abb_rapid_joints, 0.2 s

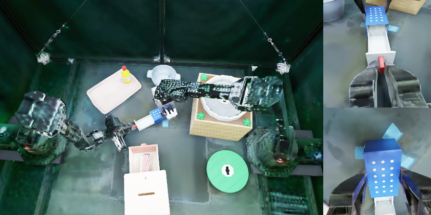R joints -21 31 -5 0 63 131, 150 -18 35, 0 0 -100, -86 -51 1, 47. L joints -8 29 61 -40 -71 0, 75 107 20, 48 -81 -34, -86 -51 0, 7. Camera -232 -27 927, 41 2 -91, 5 -100 1
T_ROB_R: MoveAbsJ [-20.5,30.6,-4.5,0.4,62.9,131.0], vmax, fine, tool0;
T_ROB_R: g_MoveTo 47.4;
T_ROB_L: MoveAbsJ [-7.7,29.2,61.0,-39.5,-71.1,-0.1], vmax, fine, tool0;
T_ROB_L: g_MoveTo 7.5;

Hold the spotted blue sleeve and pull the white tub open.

T_ROB_R: MoveAbsJ [-20.7,30.7,-4.2,0.4,62.8,131.0], vmax, fine, tool0;
T_ROB_R: g_MoveTo 4.5;
T_ROB_L: MoveAbsJ [-9.4,29.0,62.3,-41.1,-71.8,-0.6], vmax, fine, tool0;
T_ROB_L: g_MoveTo 0.0;
